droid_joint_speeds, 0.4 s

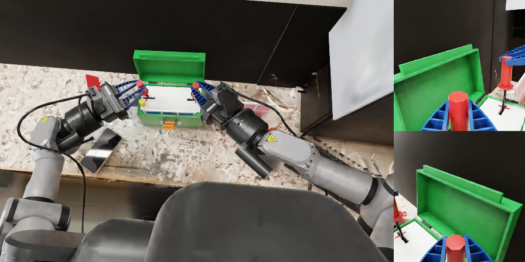R joints -37 -46 64 -108 37 20 -4, 441 44 221, 66 72 -22, 73 -68 -2, 18. L joints -11 35 -3 -61 -37 -67 28, 436 211 209, 59 -80 9, -81 -59 0, 19. Camera 125 17 914, 26 2 -97, 8 -100 0

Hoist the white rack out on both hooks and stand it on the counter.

[-0.03, -0.03, 0.02, -0.05, -0.04, 0.03, -0.01, 1.00, 0.03, 0.02, 0.00, -0.09, 0.00, 0.04, -0.04, 1.00]
